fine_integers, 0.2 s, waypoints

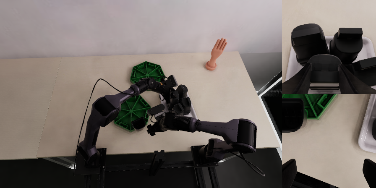R 129 -55 151, 25 10 -96, 42 -91 1, 94. L 323 -147 155, 13 -71 -69, -99 -16 -2, 39. Camera -178 41 1010, 50 0 -86, -1 -100 -1
12853,-5536,15147,-29997,-6594,-4088,9367,32307,-14744,15516,19076,-16327,8293,3923

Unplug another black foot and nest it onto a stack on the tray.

12853,-5538,15148,-29995,-6595,-4090,9436,32310,-14442,14036,19176,-16238,8070,2715
